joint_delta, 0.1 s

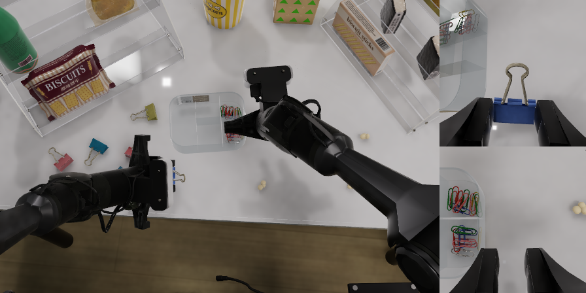R joints 38 105 -71 -22 37 50, 352 -67 82, 42 5 -91, 12 -99 0, 18. L joints -23 93 -29 77 -21 -9, 258 111 43, 40 -55 -73, -88 -1 -47, 31. Camera 7 6 850, 36 1 -93, 4 -100 0

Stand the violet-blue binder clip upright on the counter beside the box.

R500500500500500500499 L573567483543320438497
